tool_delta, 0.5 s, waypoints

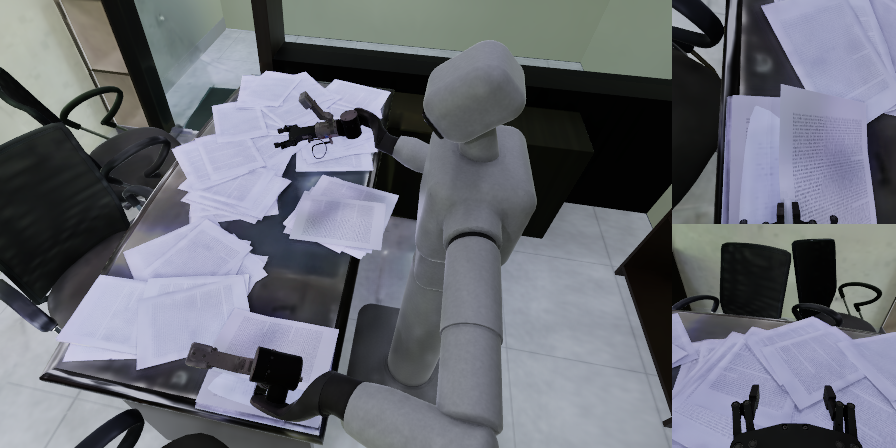R -188 839 1161, -97 25 7, 6 -4 100, 71. L -164 913 355, -28 91 31, 18 -27 95, 8. Camera 1005, 1 74 67, 100 -1 0

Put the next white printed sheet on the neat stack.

R500500500500500500500 L500446509518501507492
